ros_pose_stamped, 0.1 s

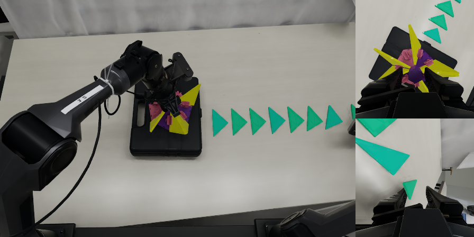R 368 -649 43, 78 -13 -61, 57 -24 78, 46. L 373 -12 125, 15 -26 -95, -90 -43 -2, 53. Camera -4 2 762, 44 -5 -90, -3 -100 4
right_pose: {position: {x: 0.3680, y: -0.6493, z: 0.0427}, orientation: {x: 0.723, y: 0.532, z: 0.309, w: 0.314}}
right_gripper: {position: 0.0456}
left_pose: {position: {x: 0.3726, y: -0.0120, z: 0.1252}, orientation: {x: 0.836, y: -0.528, z: 0.133, w: 0.072}}
left_gripper: {position: 0.0532}

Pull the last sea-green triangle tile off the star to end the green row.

right_pose: {position: {x: 0.3439, y: -0.6441, z: 0.0497}, orientation: {x: 0.724, y: 0.531, z: 0.302, w: 0.319}}
right_gripper: {position: 0.0502}
left_pose: {position: {x: 0.3690, y: 0.0006, z: 0.1574}, orientation: {x: 0.840, y: -0.517, z: 0.150, w: 0.072}}
left_gripper: {position: 0.0553}
